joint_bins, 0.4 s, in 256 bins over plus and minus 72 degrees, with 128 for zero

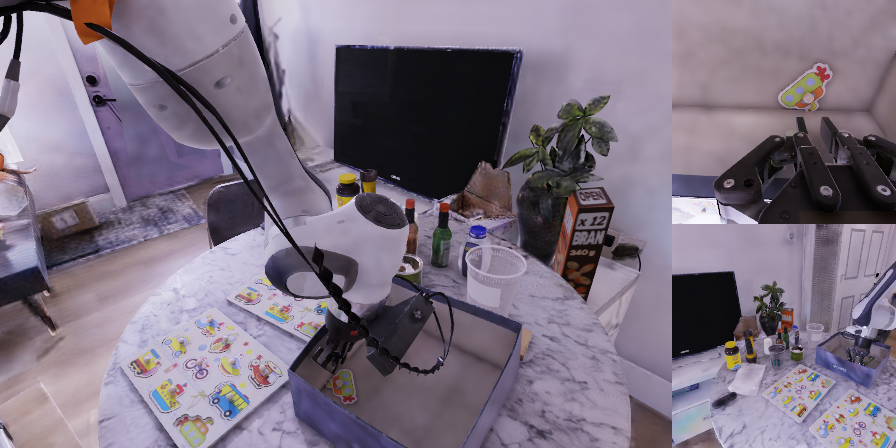R joints -23 28 8 -130 28 152 -136, 488 -96 65, 0 29 -96, -100 -5 -2, 22. Camera 147 -421 599, 66 58 -48, 64 -77 -6

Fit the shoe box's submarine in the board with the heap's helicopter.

127 132 129 129 128 131 128 65
